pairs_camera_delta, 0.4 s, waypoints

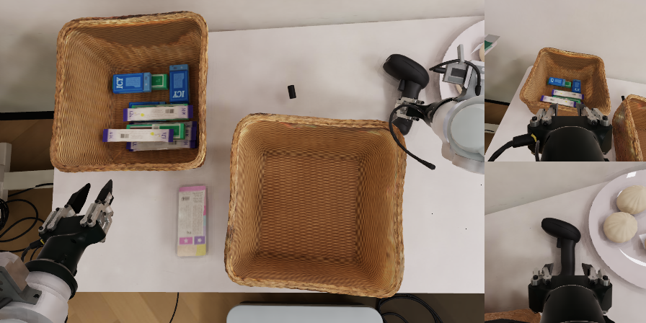R 349 -108 844, 5 -21 98, 98 21 0, 62. L -230 40 657, 7 -60 80, 96 -16 -21, 39. Camera 905, -10 -15 -98

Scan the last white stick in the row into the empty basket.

R: position x=+20 y=+25 z=-101 rotation rx=+0.6 ry=-0.3 rz=+0.1 grip=+1 | L: position x=+0 y=+0 z=+0
